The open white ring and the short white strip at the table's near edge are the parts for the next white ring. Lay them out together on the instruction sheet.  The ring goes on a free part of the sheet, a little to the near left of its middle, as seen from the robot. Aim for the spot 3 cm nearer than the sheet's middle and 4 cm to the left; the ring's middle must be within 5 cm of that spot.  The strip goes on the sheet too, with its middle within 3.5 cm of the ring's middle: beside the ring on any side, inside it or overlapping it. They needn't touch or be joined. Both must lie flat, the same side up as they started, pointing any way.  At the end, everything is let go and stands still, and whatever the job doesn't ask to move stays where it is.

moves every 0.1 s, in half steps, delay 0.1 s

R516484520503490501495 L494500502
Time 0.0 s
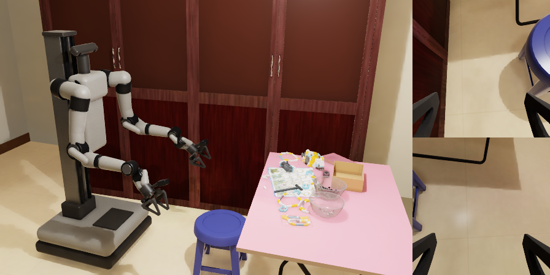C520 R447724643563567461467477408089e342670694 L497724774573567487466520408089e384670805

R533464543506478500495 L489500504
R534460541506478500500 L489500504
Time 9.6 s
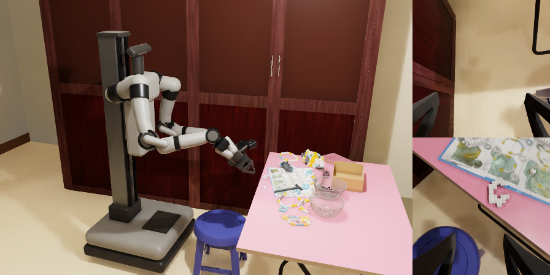C520 R548690676565571527539500408049e431649670 L551723772574567487467520408089e436675801

B519505500
B519506500
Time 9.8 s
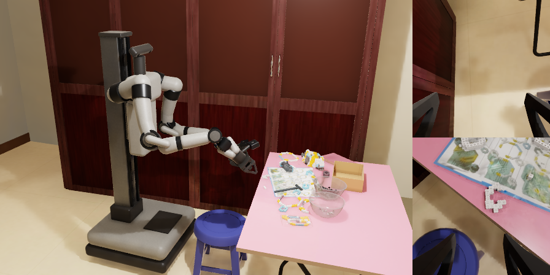C520 R551690676565571527539500408049e434649669 L554723772574567487467520408089e439675800

B519506500
B519506500
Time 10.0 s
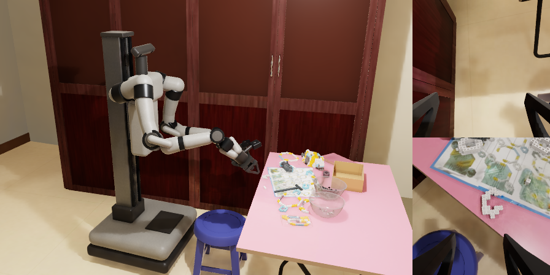C520 R553690676565571527539500408049e436649669 L555723772574567487467520408089e441675800

B519505500
B519505500
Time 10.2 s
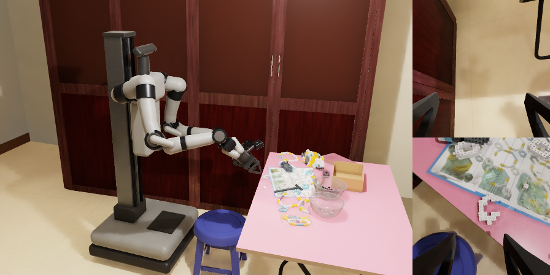C520 R555690676565571527539500408049e438649669 L558723771574567487467520408089e443675800

B519505500
B519505500
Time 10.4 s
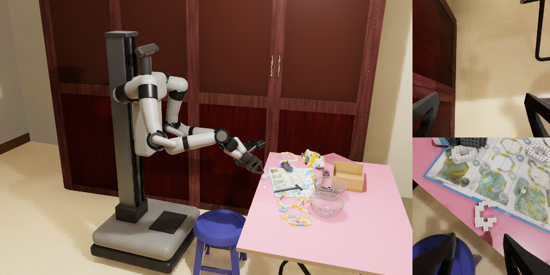C520 R557690675565571527539500408049e441649668 L560723771574567487467520408089e446675800

B519506500
B519506500
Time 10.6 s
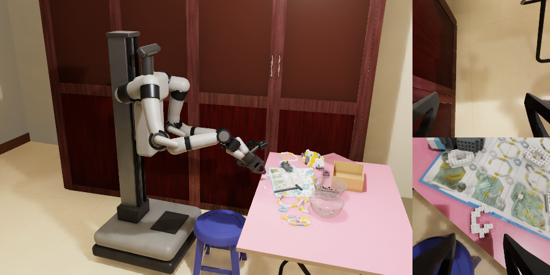C520 R560690675565571527539500408049e444649668 L563723771574567487467520408089e449675799

B519506500
B519505500
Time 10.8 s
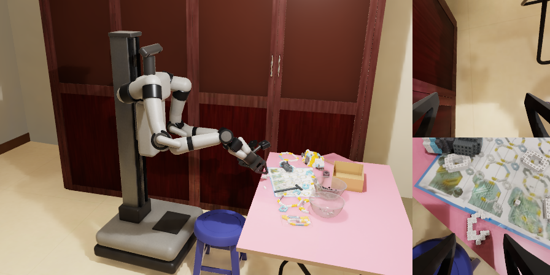C520 R562690675565571527539500408049e445649668 L565723770574567487467520408089e451675799

B519505500
B519505500
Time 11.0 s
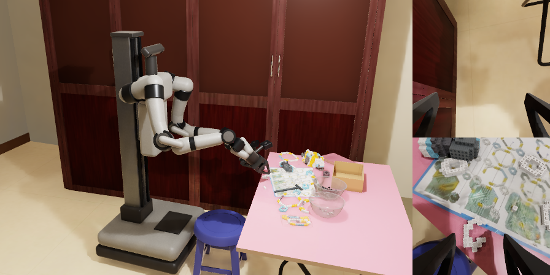C520 R565690674565571527539500408049e448649668 L568723770574567487467520408089e453675799

B519506500
B514505500
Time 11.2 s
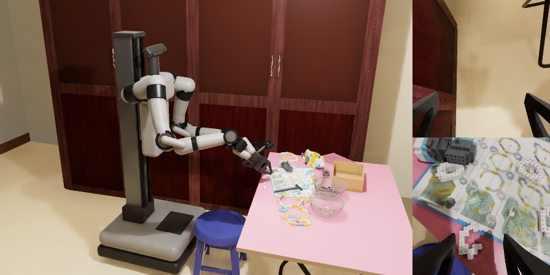C520 R567690674565571527539500408049e450649667 L570723770574567487467520408089e455675799

B509503500
hold
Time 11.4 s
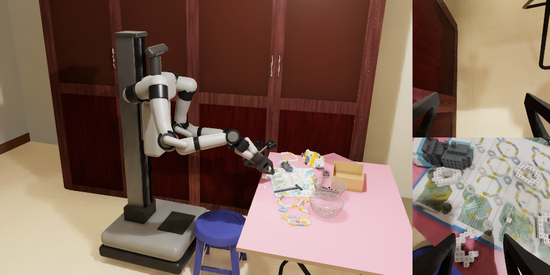C520 R569690674565571527539500408049e452649667 L572723770574567487467520408089e457675798

hold
hold
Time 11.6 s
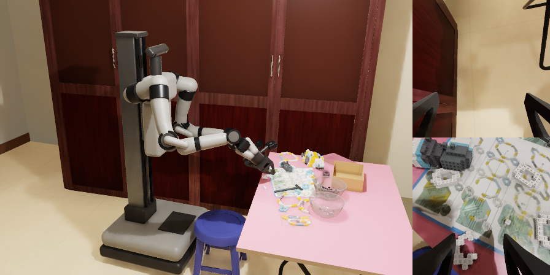C520 R570690674565571527539500408049e453650667 L573723770574567487467520408089e458675798

hold
R488506509
R477514513
R478516510
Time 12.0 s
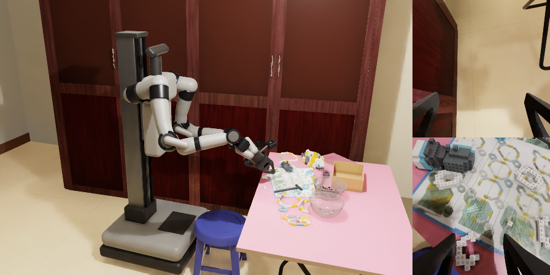C520 R569689676566570529540500408049e452651667 L573723770574567487467520408089e458675798

R480526499499500503500
R487524499
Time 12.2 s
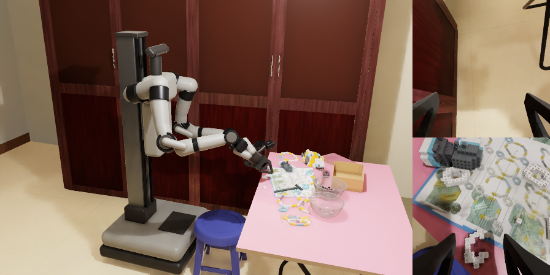C520 R567691677565570529540501408049e450652667 L573723770574567487467520408089e458675798

R490522502
R492518503
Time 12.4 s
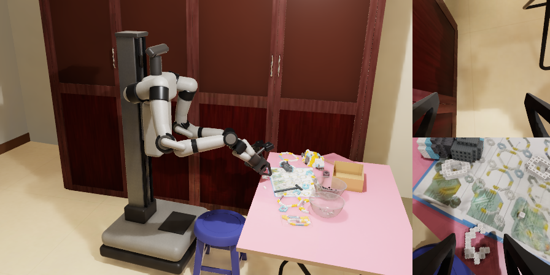C520 R566694677564571529540501408049e449652667 L573723770574567487467520408089e458675798

R495512498
R497512497
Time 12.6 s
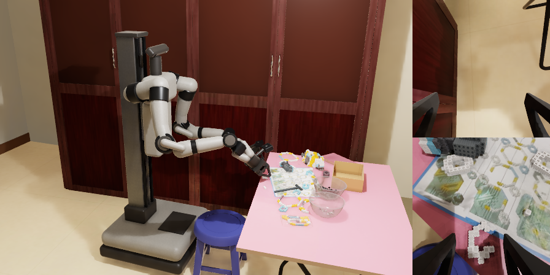C520 R565695677564571529540502408049e449653668 L573723770574567487467520408089e458675798

R498514494
R499518496
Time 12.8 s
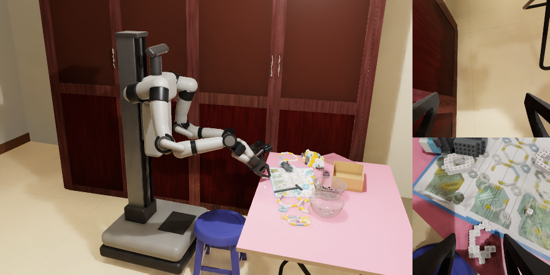C520 R565695678564571530540501409049e448653668 L573723770574567487467520408089e458675798

R499514496
R498510494
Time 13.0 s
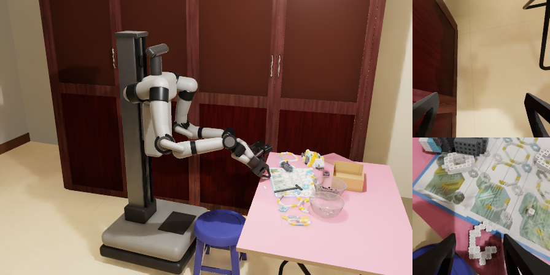C520 R565696678564571530540502409049e448653668 L573723770574567487467520408089e458675798

R500504494
R500502494
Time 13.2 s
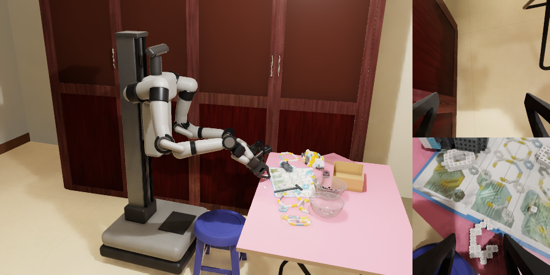C520 R565697678564571530540502409049e448654668 L573723770574567487467520408089e458675798

R502502493
R502502495
R500502496
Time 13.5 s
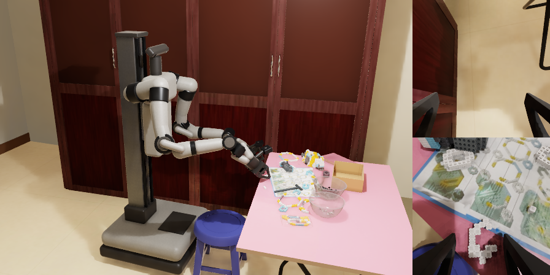C520 R565697677564571529540501408049e448654668 L573723770574567487467520408089e458675798

hold
hold
